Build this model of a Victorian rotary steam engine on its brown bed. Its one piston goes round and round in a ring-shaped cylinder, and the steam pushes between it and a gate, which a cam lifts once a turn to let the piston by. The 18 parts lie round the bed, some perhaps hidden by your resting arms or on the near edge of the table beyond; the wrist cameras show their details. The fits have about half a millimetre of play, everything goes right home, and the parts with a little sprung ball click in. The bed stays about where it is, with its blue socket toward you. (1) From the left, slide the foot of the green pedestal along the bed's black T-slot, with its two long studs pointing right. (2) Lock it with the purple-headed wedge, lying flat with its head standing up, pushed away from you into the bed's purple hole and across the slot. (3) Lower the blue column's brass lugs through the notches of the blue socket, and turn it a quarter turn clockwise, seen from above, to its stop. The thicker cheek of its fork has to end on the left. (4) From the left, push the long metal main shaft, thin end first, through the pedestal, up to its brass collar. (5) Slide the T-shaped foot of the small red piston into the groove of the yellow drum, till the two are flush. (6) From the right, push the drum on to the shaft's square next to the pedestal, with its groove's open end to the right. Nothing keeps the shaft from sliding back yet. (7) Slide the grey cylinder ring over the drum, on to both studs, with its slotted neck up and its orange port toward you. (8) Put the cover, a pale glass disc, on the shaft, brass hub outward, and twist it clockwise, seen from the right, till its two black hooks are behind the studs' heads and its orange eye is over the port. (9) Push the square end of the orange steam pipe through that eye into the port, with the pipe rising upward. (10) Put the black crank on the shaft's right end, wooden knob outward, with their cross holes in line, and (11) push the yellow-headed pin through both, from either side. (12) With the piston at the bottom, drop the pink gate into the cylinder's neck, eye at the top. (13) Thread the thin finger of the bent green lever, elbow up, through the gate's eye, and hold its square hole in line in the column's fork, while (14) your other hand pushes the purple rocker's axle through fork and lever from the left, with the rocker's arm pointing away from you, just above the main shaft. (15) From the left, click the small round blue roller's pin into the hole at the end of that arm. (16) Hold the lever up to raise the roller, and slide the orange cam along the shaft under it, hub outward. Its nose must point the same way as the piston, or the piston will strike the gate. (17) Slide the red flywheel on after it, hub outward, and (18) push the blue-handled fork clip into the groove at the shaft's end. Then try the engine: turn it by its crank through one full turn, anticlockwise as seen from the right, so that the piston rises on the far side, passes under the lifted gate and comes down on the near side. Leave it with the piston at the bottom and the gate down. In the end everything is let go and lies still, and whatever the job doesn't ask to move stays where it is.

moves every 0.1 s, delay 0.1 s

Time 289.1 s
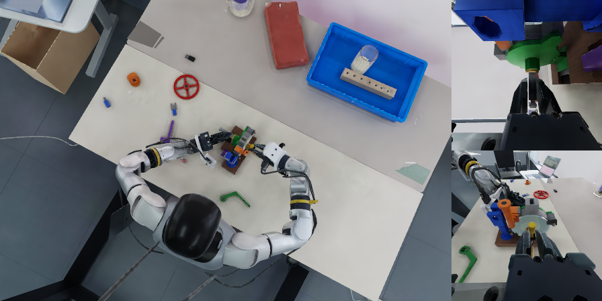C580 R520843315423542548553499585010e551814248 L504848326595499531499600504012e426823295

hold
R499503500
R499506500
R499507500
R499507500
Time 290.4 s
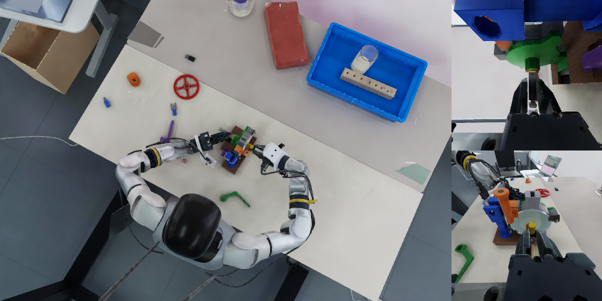C580 R520846315423541548552499585010e550816249 L504848326595499531499600504012e426823295

R500509497496501499491
R500509497497500499491
R500509497497500499491
R500509497496501499491
R500509497496501499491
R500509497496501499491
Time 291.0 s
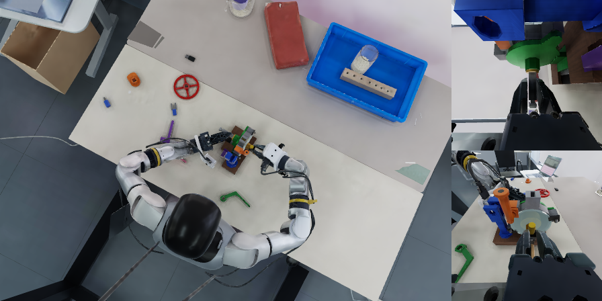C580 R520846315423541548552499585010e550816249 L504848326595499531499600504012e426823295

R500506498497501499491 L501497501
R499503498496501499491 L501494502
R499503498497500499514 L501494501500500499514
R499504498497500499512 L501495502500500499512
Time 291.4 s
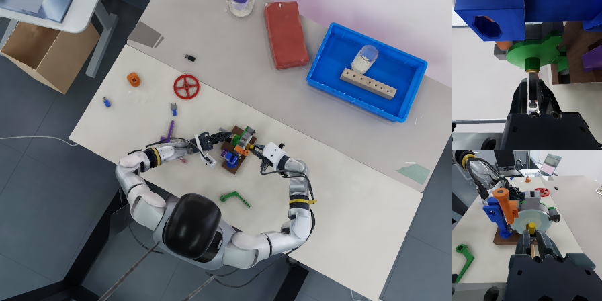C580 R520846315423543548553500585011e550816249 L504848326595500530498600503013e426823295

R499503498498500500509 L500495503500499498509
L499497506
L499497506
L499497506
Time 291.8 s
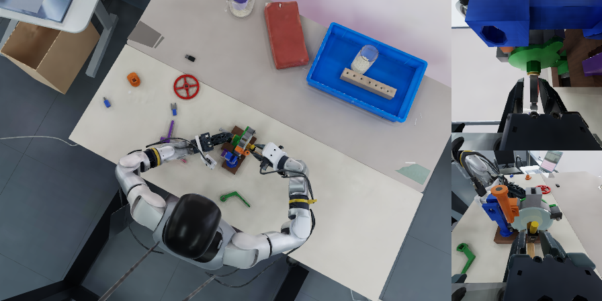C580 R520847315424544547553501585021e550815248 L505848325596500529499600502023e425823295

R507496495500501500500 L489499502500498500500
R514491491501503500500 L479501498499498502500
R519486489502504501500 L472503494498498503500
R518483490504504502500 L473504492498499502500
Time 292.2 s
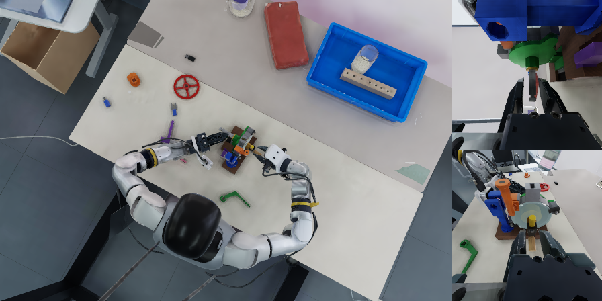C580 R525846312426546549556501583021e552813244 L499849324595503530497600501023e421821293

R520482488502510500500 L475503493492498505505
R522482484499516499500 L477504495486498510505
R522482482497521498500 L479504496482497513500
R520482484498522499500 L480504495481497513500
